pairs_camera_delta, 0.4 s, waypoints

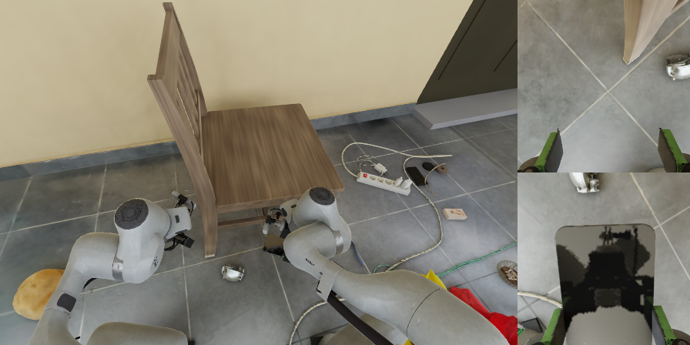R 100 275 918, -20 63 75, 25 -71 66, 78. L -277 213 850, -2 36 93, 89 43 -14, 88. Camera 1146, 2 -66 -75

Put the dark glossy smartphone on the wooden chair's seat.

R: position x=+33 y=-132 z=-89 rotation rx=+0.6 ry=+4.7 rz=+2.0 grip=-40 | L: position x=+73 y=+47 z=+10 rotation rx=-6.3 ry=+8.4 rz=+26.3
